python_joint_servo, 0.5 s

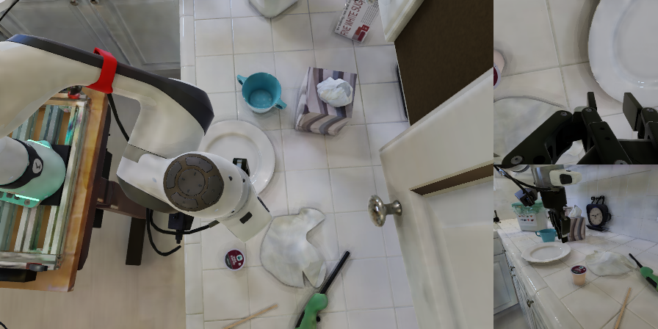R joints 13 4 -20 -130 15 143 -17, 565 -52 99, 17 11 -98, 3 99 12, 35. Camera 574 -157 824, -1 23 -97, 100 6 0
arm.servo_j([0.223, 0.072, -0.351, -2.267, 0.262, 2.501, -0.293])
arm.gripper.move(0.035)

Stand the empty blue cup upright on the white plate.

arm.servo_j([0.293, 0.109, -0.281, -2.188, 0.291, 2.390, -0.081])
